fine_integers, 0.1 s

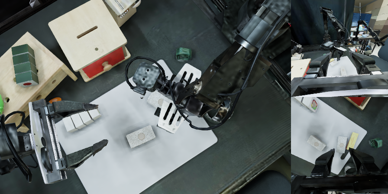R -36 -114 65, 29 16 -95, 49 -87 0, 47. L -19 42 224, -30 -95 4, -95 30 6, 61. Camera -119 -8 705, 19 -11 -98, -57 -82 -2
-3577,-11441,6456,-29219,-7646,-4914,4749,-1916,4163,22359,9958,-12700,9470,6140

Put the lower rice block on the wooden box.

-166,-9946,5988,-30001,-5884,-4188,4668,-1916,4163,22359,9961,-12682,9485,6140
